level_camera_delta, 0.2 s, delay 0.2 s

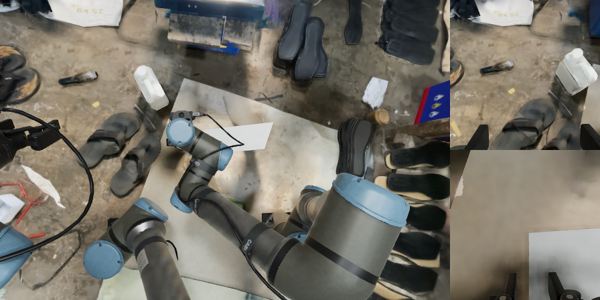R -62 923 69, 0 100 0, 100 0 8, 34. L -358 526 79, 0 87 48, 100 0 1, 88. Camera 949, 10 99 4, 100 -10 0

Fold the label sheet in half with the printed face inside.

R501503499500500500499
